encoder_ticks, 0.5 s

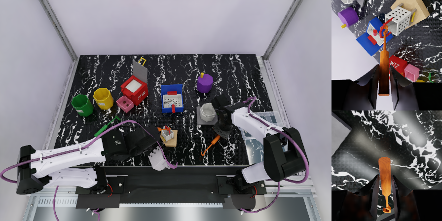R joints 20 83 48 -49 11 67, 215 -227 44, 15 -16 -98, -71 -70 0, 16. L joints -71 62 53 -42 -17 80, 173 64 187, 46 -48 -74, -39 64 -66, 16. Camera -176 11 952, 51 1 -86, 0 -100 -1
2275,2991,2595,1487,2175,2807,16,1241,2752,2648,1573,1858,2962,16

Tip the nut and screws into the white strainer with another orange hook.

2275,2991,2595,1487,2175,2807,0,1232,2722,2648,1529,1860,2964,0
